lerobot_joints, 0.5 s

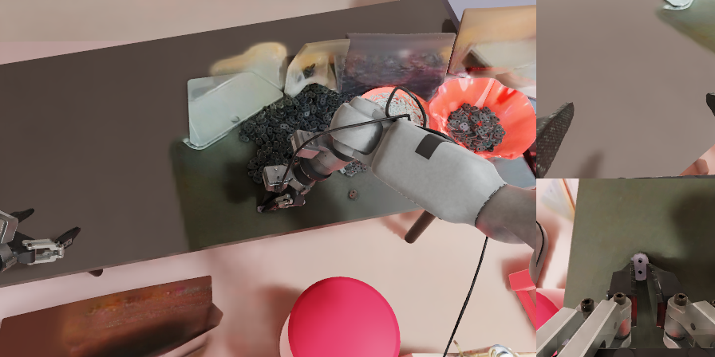R joints 8 67 -63 60 31 -9 -60, 512 49 11, -14 56 -82, 97 24 0, 13. L joints -44 17 102 -107 -66 12 16, 438 437 122, 72 -27 -64, -35 -94 0, 99. Camera 159 3 855, 45 4 -89, 2 -100 -4
{"right_j1.pos": 8.0, "right_j2.pos": 67.1, "right_j3.pos": -62.9, "right_j4.pos": 60.1, "right_j5.pos": 31.4, "right_j6.pos": -8.6, "right_j7.pos": -60.0, "right_grip.pos": 13, "left_j1.pos": -43.9, "left_j2.pos": 17.4, "left_j3.pos": 102.0, "left_j4.pos": -107.2, "left_j5.pos": -66.2, "left_j6.pos": 11.6, "left_j7.pos": 15.7, "left_grip.pos": 99}

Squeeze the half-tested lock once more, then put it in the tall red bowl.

{"right_j1.pos": 9.9, "right_j2.pos": 64.0, "right_j3.pos": -62.0, "right_j4.pos": 63.6, "right_j5.pos": 32.2, "right_j6.pos": -10.2, "right_j7.pos": -61.4, "right_grip.pos": 7, "left_j1.pos": -43.9, "left_j2.pos": 17.4, "left_j3.pos": 102.0, "left_j4.pos": -107.2, "left_j5.pos": -66.2, "left_j6.pos": 11.6, "left_j7.pos": 15.7, "left_grip.pos": 100}
